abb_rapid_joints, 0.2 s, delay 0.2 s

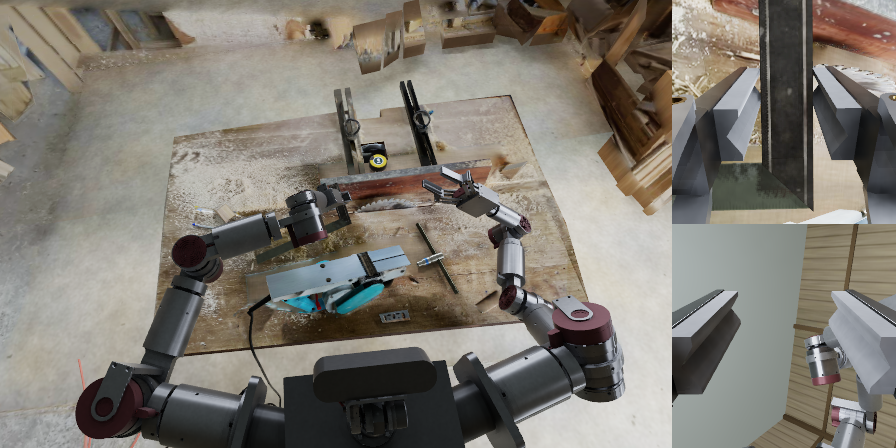R joints 132 -76 -45 -35 104 105 -2, 497 -251 356, 18 81 55, 6 55 -83, 51. L joints -9 94 -1 -56 -73 68 -94, 554 -6 186, 47 -28 -84, 14 -92 38, 30. Camera -88 44 1210, 49 -3 -87, -10 -99 -2
T_ROB_R: MoveAbsJ [132.3,-76.3,-44.5,-34.6,104.0,105.3,-2.4], vmax, fine, tool0;
T_ROB_R: g_MoveTo 50.9;
T_ROB_L: MoveAbsJ [-8.5,94.1,-0.9,-55.8,-73.1,68.3,-94.4], vmax, fine, tool0;
T_ROB_L: g_MoveTo 29.9;

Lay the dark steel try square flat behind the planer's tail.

T_ROB_R: g_MoveTo 51.4;
T_ROB_L: MoveAbsJ [-5.0,95.5,14.5,-49.3,-84.0,75.9,-86.9], vmax, fine, tool0;
T_ROB_L: g_MoveTo 0.0;
